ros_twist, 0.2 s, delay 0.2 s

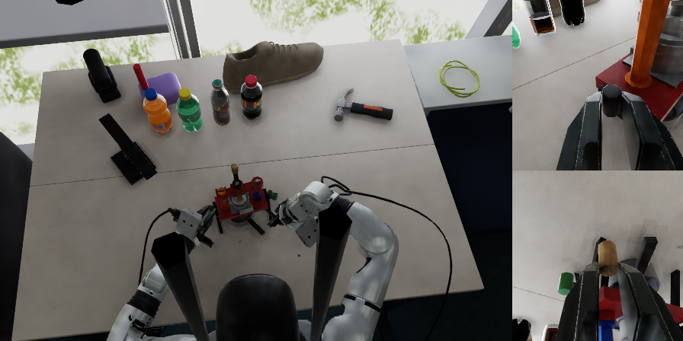R 314 -69 75, 21 20 -96, -66 75 2, 13. L 347 107 79, 80 -54 -25, -56 -83 -2, 13. Camera -27 12 1047, 44 -3 -90, -8 -100 -1

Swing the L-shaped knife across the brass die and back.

right_twist: {linear: {x: -0.001, y: 0.003, z: 0.003}, angular: {x: 0.04, y: 0.00, z: -0.04}}
right_gripper: {position: 0.024}
left_twist: {linear: {x: 0.000, y: 0.002, z: -0.001}, angular: {x: 0.01, y: 0.02, z: -0.01}}
left_gripper: {position: 0.024}
